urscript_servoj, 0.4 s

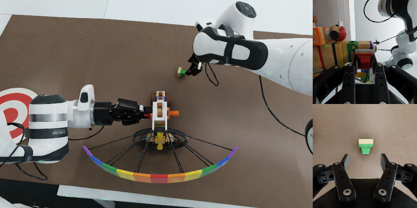R joints 16 26 9 -101 21 141 -70, 622 -56 66, 8 37 -92, 99 -14 3, 60. L joints -28 -14 6 -162 -111 104 61, 340 71 185, 12 -99 0, 0 0 100, 31. Camera -7 8 859, 49 6 -87, 10 -99 -1
servoj([0.2832, 0.4530, 0.1584, -1.7682, 0.3624, 2.4607, -1.2281]) # right
rq_move(79) # right
servoj([-0.4959, -0.2507, 0.0977, -2.8280, -1.9314, 1.8078, 1.0622]) # left
rq_move(165) # left

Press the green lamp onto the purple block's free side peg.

servoj([0.2931, 0.5074, 0.1662, -1.7202, 0.3722, 2.4639, -1.2123]) # right
servoj([-0.4959, -0.2490, 0.0977, -2.8268, -1.9314, 1.8065, 1.0622]) # left
rq_move(253) # left
